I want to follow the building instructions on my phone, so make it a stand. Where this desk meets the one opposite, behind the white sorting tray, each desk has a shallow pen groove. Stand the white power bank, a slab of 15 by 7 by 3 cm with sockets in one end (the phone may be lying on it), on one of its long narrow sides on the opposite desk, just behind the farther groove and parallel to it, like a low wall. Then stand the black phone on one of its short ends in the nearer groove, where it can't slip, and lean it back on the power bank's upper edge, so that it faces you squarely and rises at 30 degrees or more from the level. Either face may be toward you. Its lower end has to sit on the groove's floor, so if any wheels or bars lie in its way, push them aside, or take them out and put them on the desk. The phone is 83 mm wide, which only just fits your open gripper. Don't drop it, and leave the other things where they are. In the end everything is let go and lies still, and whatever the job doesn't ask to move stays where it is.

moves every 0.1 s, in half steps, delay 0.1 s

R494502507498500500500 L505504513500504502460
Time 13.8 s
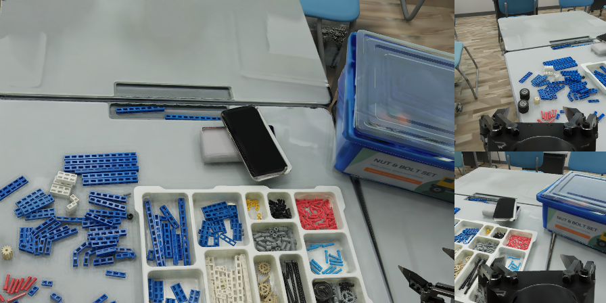C553 R616680342466556575591497542088e644632195 L455685315508559580599500490089e480638170

R487506514496500499500 L510508529497508503460
R474506525495500497500 L516514550494514507460e408510536
R469508530493500496500e553512550 L521516564494520509460e384508553
R467504530495498497500e558502553 L524516560494520507472
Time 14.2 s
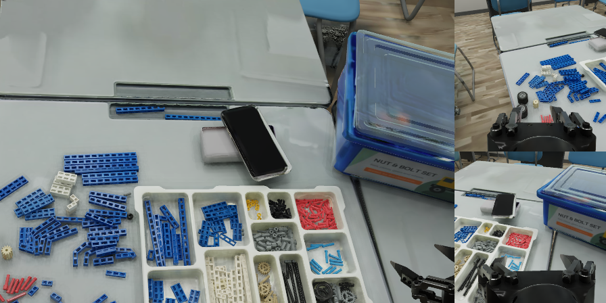C553 R613682345468560573591498541088e648635200 L457687322512562578598504483039e469639175

R467508528495498497500 L522516560494518507486
R467508532494498499500 L523518564494520507500e394498575
R464508533492498498500e571492581 L522518570496520509500e387486586
R481504521e571464562 L512514539496512507500
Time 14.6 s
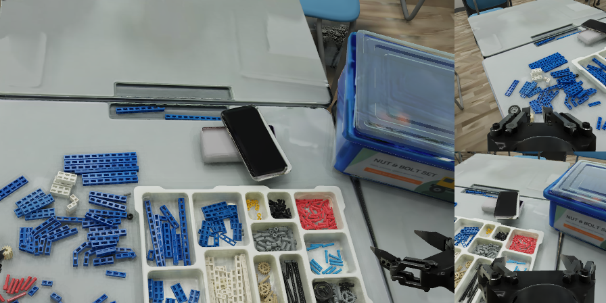C553 R607684352469564570591498542088e657638212 L462691335519565573595508469018e448641189

R480508516495498497500 L514512538495512505500
R475514523493500496500 L519518555494518507500e418476587
R469512532493498496500e569464609 L520516570494520509500e405464609
R482508519495498497500e549460576 L510514539494512507500
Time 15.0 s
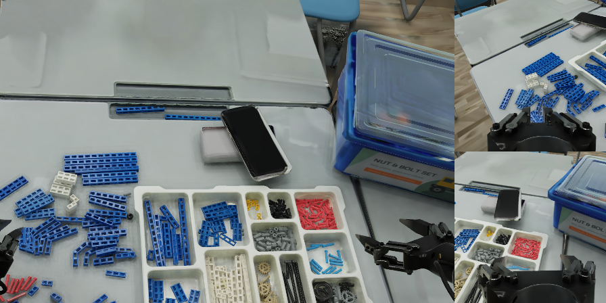C553 R602686357470568567591499542088e670633227 L465694345523569569590511458018e433638204

R484508519495500495500 L512512541497512505500
R474512525493500496500 L519520555494518507500e449474593
R468508534493498496500e529482602 L518518569494520509500e449474612
R485506521e525468573 L505510542496512507500
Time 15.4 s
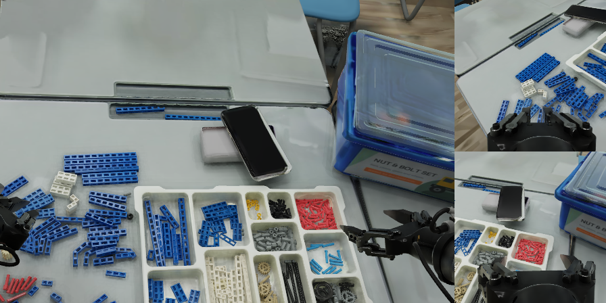C553 R597688361472572563591499542088e678629244 L469697355528573563584513448018e423634221

R485506523497500497500 L510512541496512507500
R476514526493500496500 L517518555494516509500
R470508534495500497500e503492591 L522514570494518507500e495510599
R485504523e508476565 L511508545497510505500e492494564
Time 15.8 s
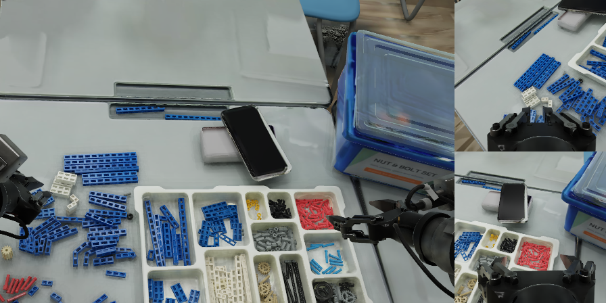C553 R592690366473576559591499542088e680628259 L472700365530577557577515438018e420635237

R485504523497500497500 L509510545497510505500
R476512528493500496500 L517518555494518507500
R470508536493500496500e488494585 L520516570494520509500
R487504524e497478561 L511508545497510505500
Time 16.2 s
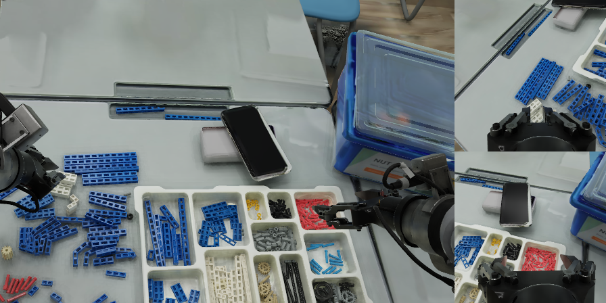C553 R587692371475579556591500542088e679627273 L476703376532580550569517430018e421637252

R486502526497500497500 L511508545497510503500
R476510528493500496500 L515518554494516507500e515494581
R472508537493500496500 L520516570494518509500e524490597
R484504525 L507510544496510507500
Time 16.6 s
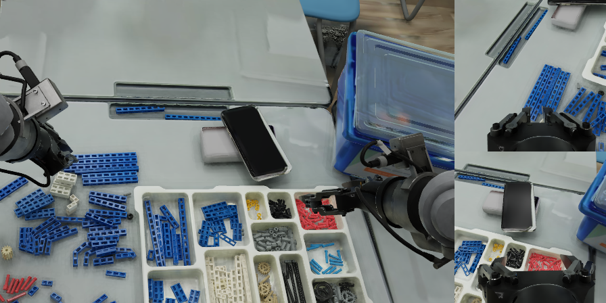C553 R583694376476582552591500542088e676626286 L479706386534583544560517422018e424637267

R484506525497500497500 L509510545497510505500
R476512528493500496500e477488559 L515518554494516507500
R472510535493500496500 L522516570494518509500
R486504526 L507510544497510505500
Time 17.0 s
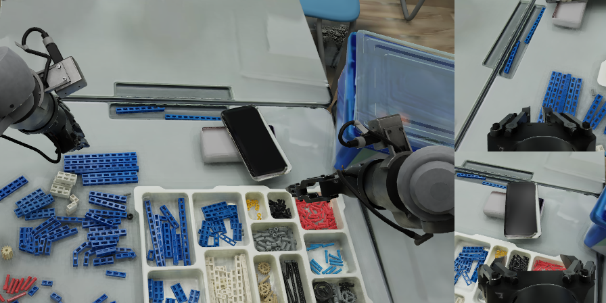C553 R578696381478585548591500542088e672624297 L483709397534586538550517415018e430636282

R485506523497502497500 L507510542497510505500
R476510528493502496500e472482555 L511520554492516509500
R470508534493500496500e466476564 L524516569494518509500
R490504528 L507510544497510505500
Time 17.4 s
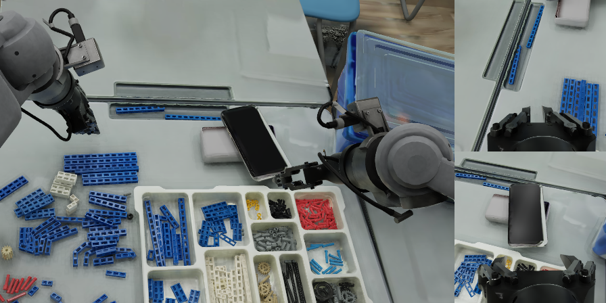C553 R573698386479588544591501542088e667622307 L486712407534589531540516410018e439634296

R489506522497500497500 L501512535495508505500
R484508519 L502514537494510507500
R483504521497500497500e478478536 L512508541497510505500
R490506516e480472535 L503508533497506503500
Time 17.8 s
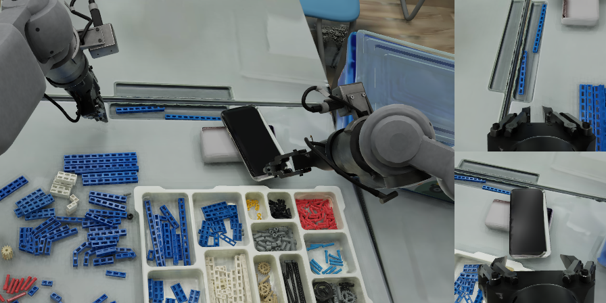C553 R570699390481589541591500542088e663620314 L489714415533591526531515406018e449631307

R490500518498500498500 L499508524497504503500
R492504510 L500506518497504503500
R494502509 L501506515497504503500
R496502507498500500500e491466523 L499504512
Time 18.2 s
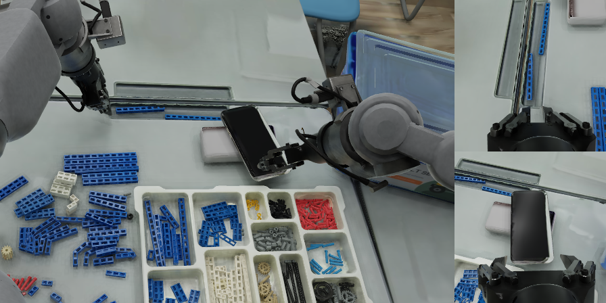C553 R568700392482590540591500541088e660617318 L490716420532592523527514405018e457628314

R494502507e488456526 L500504510500502502500
R498498510498500498500 L500502510500504502500
R495502505 L502502511
R494500507 L502502511498502502500
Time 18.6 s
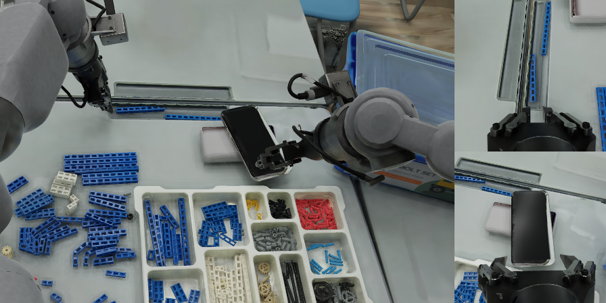C553 R567700393482591538591500541088e658611322 L490716422531592522525514404018e461627317

R497502503e490466516 L499504506
Re493464515 L499500504
R501496504
hold
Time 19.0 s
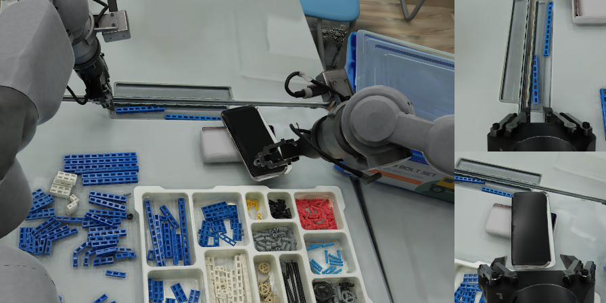C553 R567701394483591538591500541088e657608324 L491717424531593521524513404018e465626320

hold
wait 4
R492506517 L508502502500500498500
R487510534 L516504503501500494500
R483514550 L523506505504500491500
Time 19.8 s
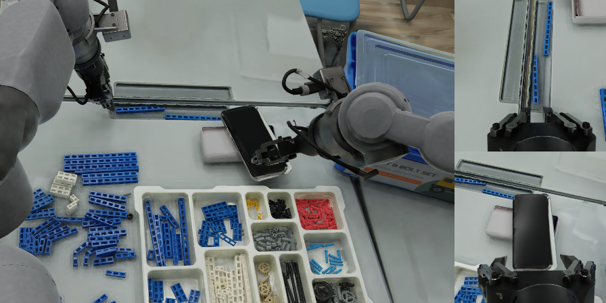C553 R565701396482591538591501542088e655607326 L491717424532593521524513404018e466626320

R482516553e458480536 L522510503502500490500
R484516548500500498500e458472536 L520510500502500490500
R497506532 L512506503501500494500
R499510522 L510508502
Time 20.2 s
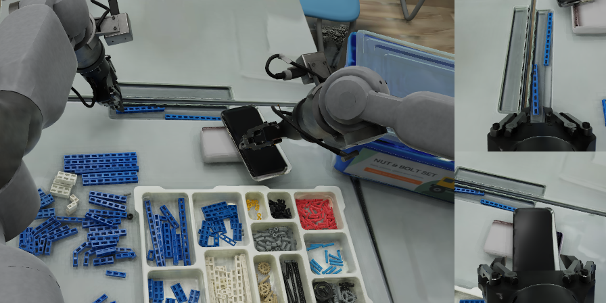C553 R561704405482591538591500542088e647605332 L495718425537590522524514404018e467627320

R495514522e478482518 L510506502
R494516519e473474519 L511504504
R501506516 L505504503
R502510509 L505504503
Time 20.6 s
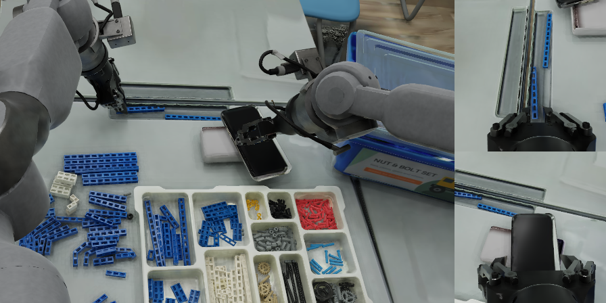C553 R559706409483591538591500542088e643602335 L497719425538590522524513404018e469628320

R502512502 L505506503
R500514500e488478510 L507506504
R500514500e483472511 L505506503
R503506503 L502502502
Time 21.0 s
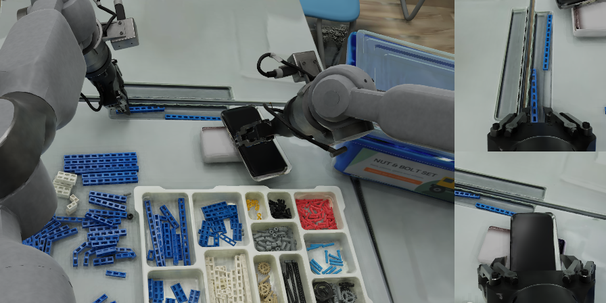C553 R559709409482591538591500542088e641601336 L499720425538590522524513404018e471628321

R504508501 L502502502
R500510500 L503504505
R500510500e488484508 L503504505
R500506498e490482506
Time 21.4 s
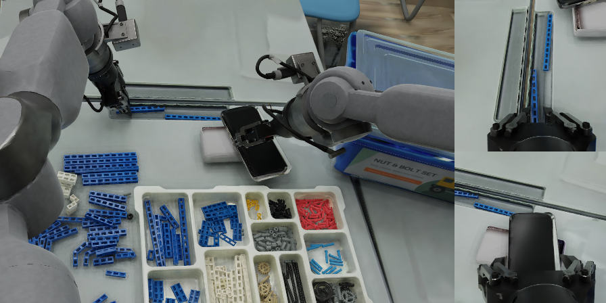C553 R559710410483591538591500542088e640599337 L499721426538590522524513404018e472628322

R503498503
hold
hold
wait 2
R500500500500498500460 L500500500500500498482
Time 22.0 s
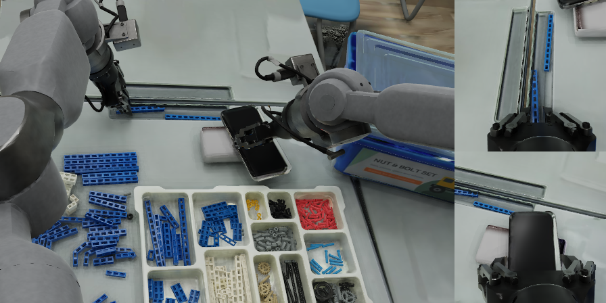C553 R559711410483591538591500542088e638597338 L499721426538590522524514404018e473628322

R500500500500498500460 L500500500500500498482
R502500500500500500460 L500500500500498500491
R502500500500500500460 L500500498500498500492
R502500500500500500460 L502500498500500498492
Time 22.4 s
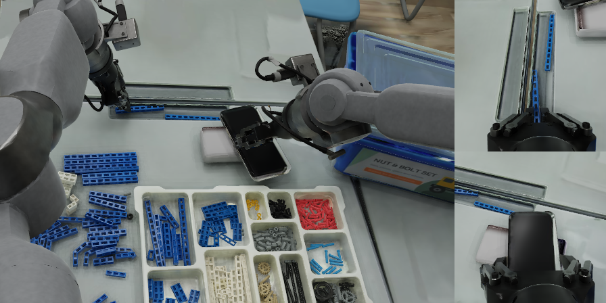C553 R559711410482591538591500543083e639597338 L499721426538590523525514404008e473628322

L500502498500500500492
hold
hold
L498500500
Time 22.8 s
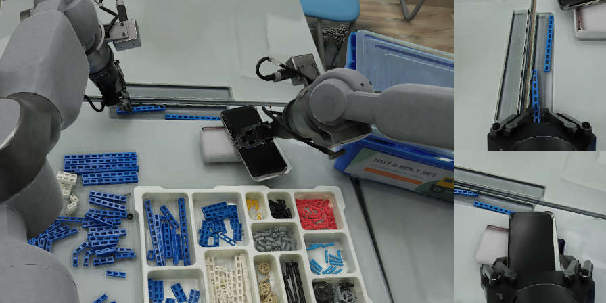C553 R559711410482591538591500542083e639597337 L500721426538590523525514404008e472628321

L498498500
R500486500 L500488500
R500472500e498468502 L500478500
R499448512500502500490e498456502 L500474500
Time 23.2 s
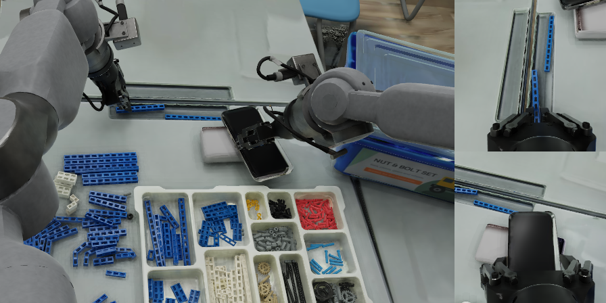C553 R560710409483591537591500542083e639596337 L499720426538590523525514404008e471628321

R495430523502504500490 L502470502
R495446522 L504478501
R498452528502504502490 L505484495498502498492
R504448538500508500490e485464505 L504488489
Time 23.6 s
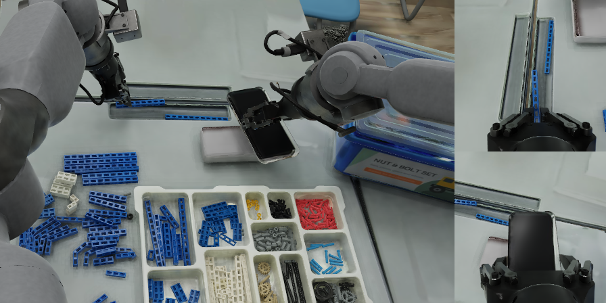C553 R560699412483591537592500540083e638589337 L499716425538590522525513404008e468627320

R505434554504510501490e478456506 L502488490498502498492
R505446562504510499490 L504492482495502497492
R512464566500512498490 L505496477494502499492
R509470563502512500490 L504496480496502499492
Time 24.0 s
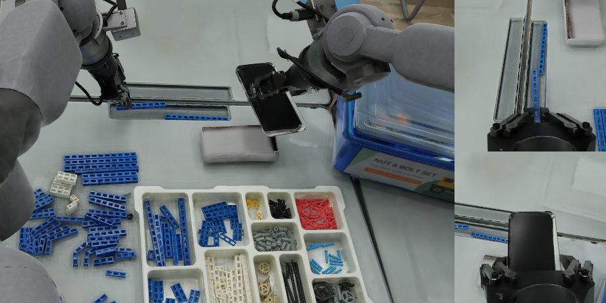C553 R562690422486591538594500534083e635584339 L499714422539590519524511403008e465627319

R508492567504514501490 L505498478494504499492
R507520565502514500490e446508521 L505498475494504499492
R507534555500512500490e444510521 L503496478495502497492
R513540552502510498490 L502500480
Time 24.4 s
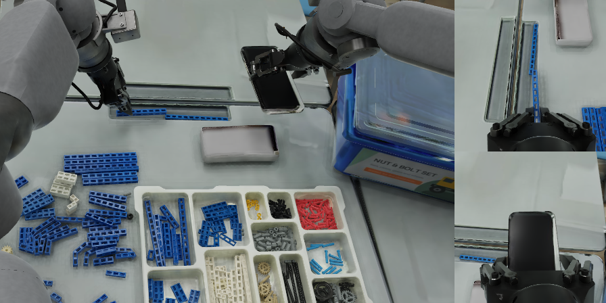C553 R563691434489591540597500525083e627585342 L500714418540590515522507403008e463627318

R512550550502510500490 L504500482496502499492
R509558543500508500490 L506500483496504499492e492492498
R508556541500508500490 L504502489
R507552534502508500490 L495506495
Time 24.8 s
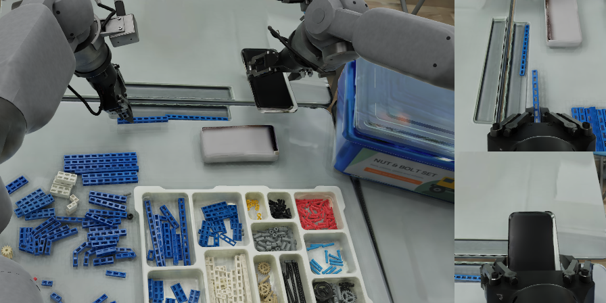C553 R565702443492591540598500520083e618593345 L501714414541590512521504402008e461627317

R506546528502506498490 L498504498
R504534521e464524505 L503506497
R501526515 L503506497
R502522511500502500490 L501506496
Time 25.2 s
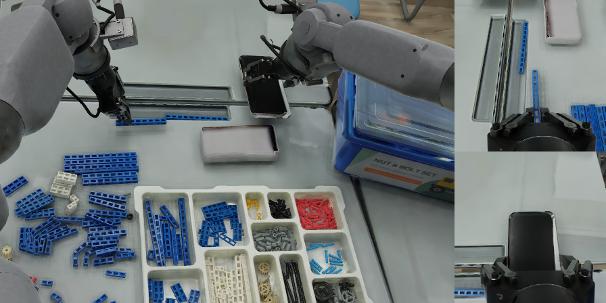C553 R566711447493591541599500517083e611600346 L500715414541590512520504402008e460628317

R500522508 L500506498
R497516505 L500504498
R499512504 L502504498
R499510504 L502504498
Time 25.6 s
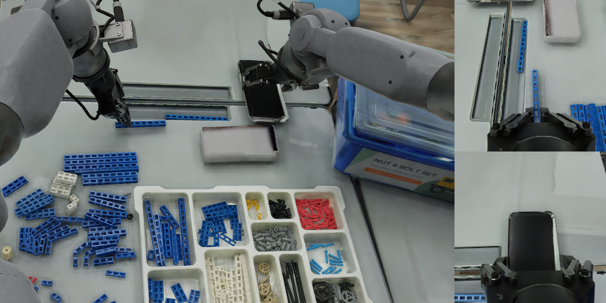C553 R566715448494591540599500516083e608603346 L500716413541590512520504402008e460628316

R497508503
R497506503 L502502498e499490504
R495508505 L502504498e499490504
R495510503 L494504499
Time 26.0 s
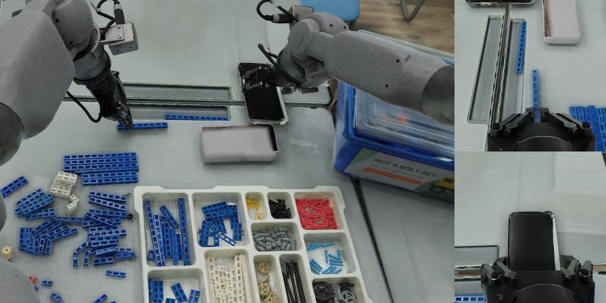C553 R567718448494591540599500516083e607605346 L501717413541590512520504402008e460628316

R496506501
R497500503
R497498503
R496498501
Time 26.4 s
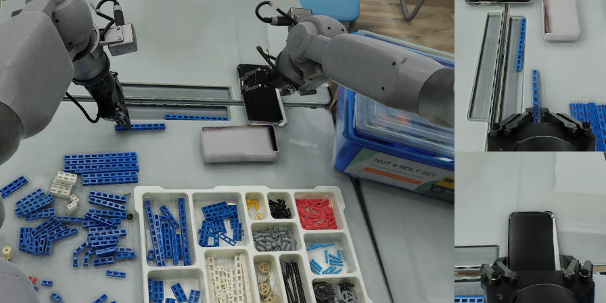C553 R567719448494591540599500516083e607606346 L500718413541591512520504402008e460627316

R496498501
R496498501
R498498502
hold
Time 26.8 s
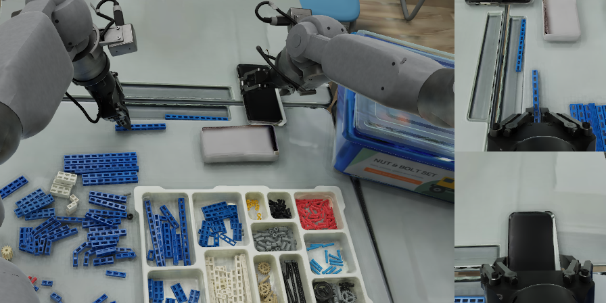C553 R566719448494591540599500516083e606606346 L500718413541590512520504402008e460627316

hold
R500498502502502500514 L502498500498500500540
R500498502502502500506 L502498500498500500540
L502492500500500500540
L500486498500500500522
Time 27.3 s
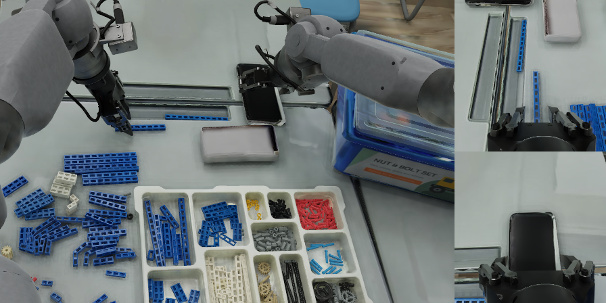C553 R566718449494591541599500515087e607606346 L501717413541590512520503402042e460627317

R500494498 L498476498500500500509
R500486498 L500470498
R499470496500494500500 L503464495
R500460492498490500500 L504460491
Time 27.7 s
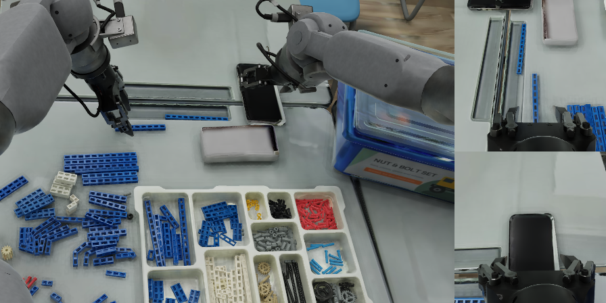C553 R566716448493591541599500516088e608604346 L500712412541591512520504402057e457625316

R501462484498480498500 L503456484
R499468475500470498500 L504452480498502500500
R501480465498466498500 L504452480
R501484465497464497500e517452496 L506452483
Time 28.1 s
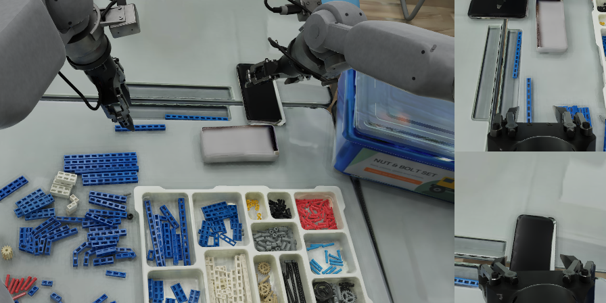C553 R566708445488591539595499532088e614595346 L500704409541591511520503402057e451623313

R501488465497462497500e509454496 L504452480
R506488471501462496500 L506452481498504498500
R505492468498464498500 L506452481e477466493
R503494466498464500500 L504452482e473464490
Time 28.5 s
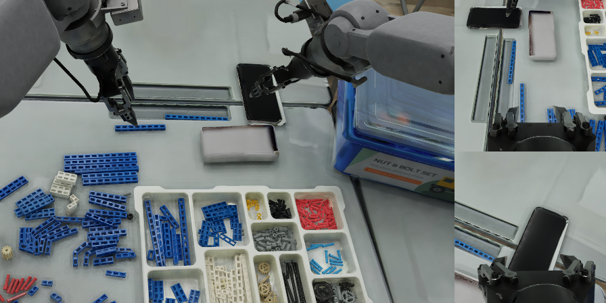C553 R566705438479592533582498558088e617587345 L502695405542590510519502402057e446619311

R504494472498464498500 L496456481
R506496471498464498500e492474498 L502454480
R502496472500464498500e490476500 L504454480
R506496471499464496500 L504452480500504500500
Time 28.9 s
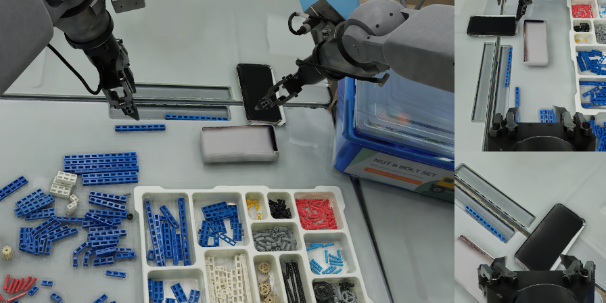C553 R567704432471592525563498578088e618583344 L501686401542590509519502402057e441613308

R501500467498464498500 L502452480e483460494
R502498472498464498500 L502452482e483456494
R504498470498464498500 L497454483498500502500
R504498474500464498500 L502456480
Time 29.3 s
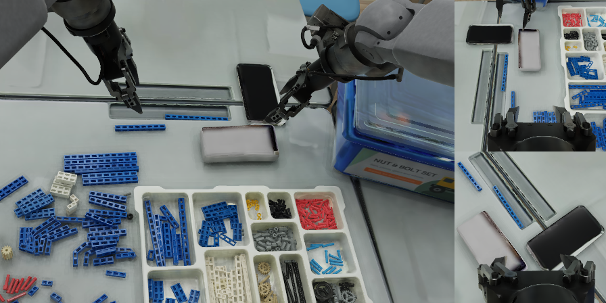C553 R567704425467593515539499592088e617580344 L502676396542590508517501401057e437607306

R504498472498464498500 L502454482
R502500472498464498500 L502452480500502500500e486458491
R501500476500464498500e504510501 L504452482e488452491
R503502478500468498500e506512501 L497462485
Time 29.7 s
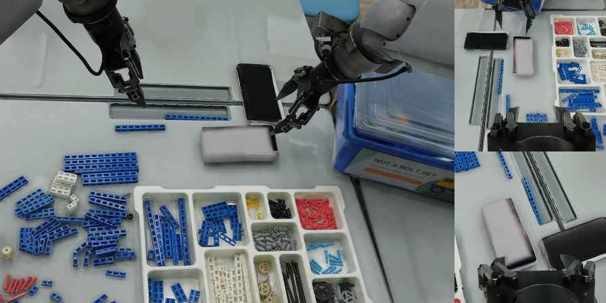C553 R568703419466594505513499599088e616580344 L503667392543590507517500401057e434601304

R499502484498480502500 L498474489500502502500
R501502486498484500500 L500478490
R499502487500484500500 L500480492e497464497
R499502487500486500500 L499480494e497458495
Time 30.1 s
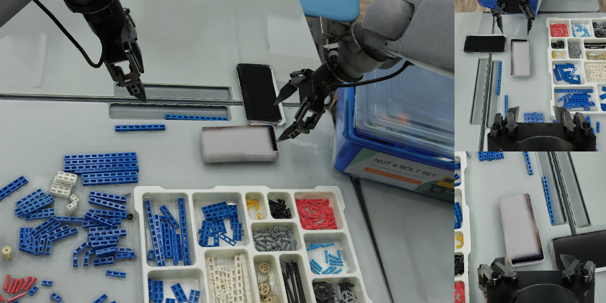C553 R568703415466594499497499600088e616582344 L503661390542590507515500401057e433596303

R502502490500488498500 L495484497
R500502490500490498500 L498488498
R497502493500492500500 L498492498
R500502492498492500500 L499492496e500468498
